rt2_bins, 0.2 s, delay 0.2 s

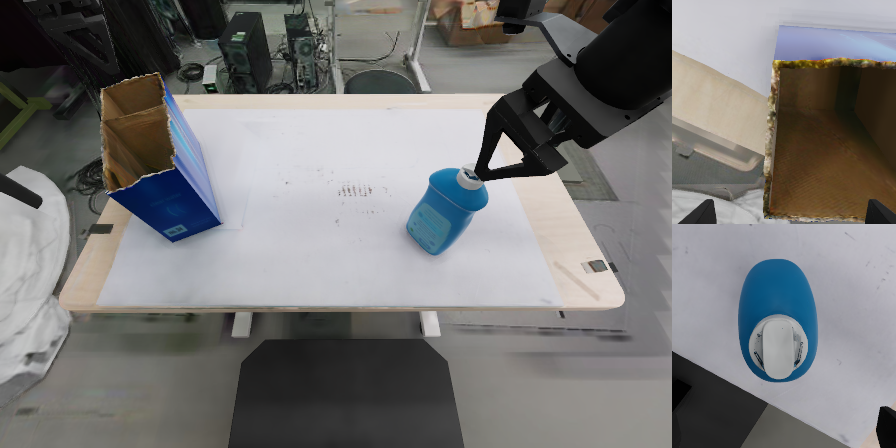R 414 -160 240, 17 11 -98, 53 -85 0, 83. L 659 391 212, 0 -1 -100, -88 -48 0, 62. Base. Camera 219 26 434, 50 0 -87, 0 -100 0

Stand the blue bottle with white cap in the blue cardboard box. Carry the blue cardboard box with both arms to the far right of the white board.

0 134 132 128 128 127 130 44 133 129 128 130 126 120 97 128 128 128
